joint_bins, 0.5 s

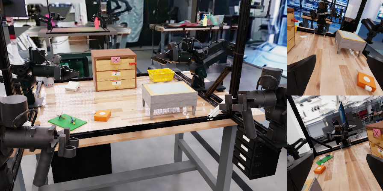R joints 8 24 2 26 5 19, -14 -191 216, -2 100 7, 94 5 -34, 80. L joints -17 11 1 4 -7 -13, -52 213 167, -16 -98 -11, -97 14 22, 80. Camera -1255 228 503, 90 -26 -36, -27 -96 0

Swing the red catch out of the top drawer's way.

152 169 143 137 192 166 89 128 128 128 128 128 128 255
